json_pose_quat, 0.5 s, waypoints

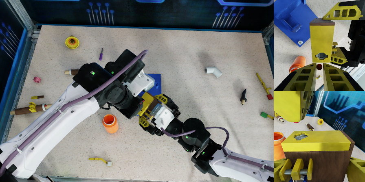R 288 -4 156, 66 73 -17, 73 -59 33, 76. L 269 48 210, 11 -33 -94, -66 -73 18, 8. Camera 34 34 826, 43 1 -90, 4 -100 1
{"right": {"position": [0.288, -0.004, 0.156], "rotation": [0.154, -0.637, -0.426, -0.624], "gripper": 0.076}, "left": {"position": [0.269, 0.048, 0.210], "rotation": [0.137, 0.924, -0.340, 0.111], "gripper": 0.008}}

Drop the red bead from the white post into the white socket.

{"right": {"position": [0.287, -0.003, 0.156], "rotation": [0.154, -0.636, -0.427, -0.623], "gripper": 0.035}, "left": {"position": [0.269, 0.043, 0.214], "rotation": [0.146, 0.920, -0.338, 0.135], "gripper": 0.000}}
